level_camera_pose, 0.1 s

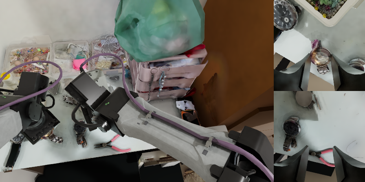R -62 581 216, -21 87 45, 91 1 42, 48. L -244 625 179, -28 94 20, 65 4 76, 40. Camera 673, 7 88 47, 100 -8 0
R484645304479587545591501542048 L439656295472594520565504576040

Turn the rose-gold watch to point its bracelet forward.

L442651296482594528584500554000
